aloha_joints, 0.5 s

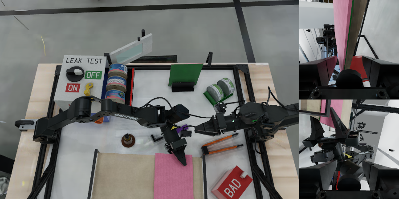R joints 7 37 17 11 0 83, -36 -163 222, -12 98 -17, -15 16 98, 52. L joints 3 140 102 1 65 -57, -137 -109 127, -89 -37 -24, 22 10 -97, 50. Camera -304 9 1034, 43 0 -90, -1 -100 -1
[0.050, 2.436, 1.779, 0.025, 1.142, -0.991, 0.63, 0.130, 0.652, 0.289, 0.187, -0.008, 1.441, 0.65]

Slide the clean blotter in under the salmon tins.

[0.070, 2.453, 1.785, 0.014, 1.158, -0.970, 0.63, 0.130, 0.652, 0.289, 0.187, -0.008, 1.441, 0.65]
